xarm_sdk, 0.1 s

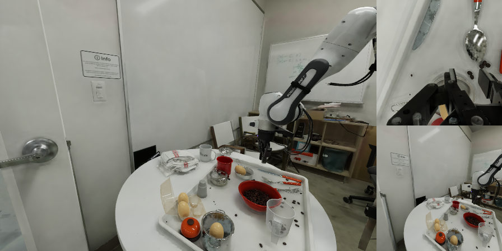R 575 -194 116, -2 -1 -100, -52 86 1, 35. Camera 411 615 480, 62 -74 -25, -76 -64 2
arm.set_servo_cartesian([575.1, -193.7, 116.4, 179.6, -1.3, -148.8])
arm.set_gripper_position(341)

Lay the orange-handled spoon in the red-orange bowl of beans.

arm.set_servo_cartesian([522.7, -205.3, 117.7, 180.0, -0.3, -147.3])
arm.set_gripper_position(344)
